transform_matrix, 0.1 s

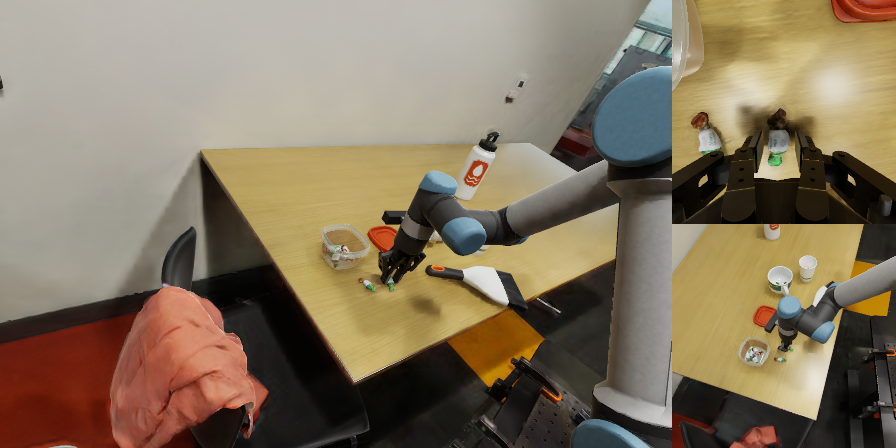R 552 -145 25, -1 1 -100, -41 -91 0, 30. Camera 296 644 661, 42 -71 -56, -71 -64 29
matrix: 0.910 -0.414 -0.005 0.552 -0.414 -0.910 0.005 -0.145 -0.007 -0.003 -1.000 0.025; gripper: 0.030

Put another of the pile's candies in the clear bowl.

matrix: 0.911 -0.412 -0.003 0.553 -0.412 -0.911 0.004 -0.145 -0.004 -0.002 -1.000 0.024; gripper: 0.028
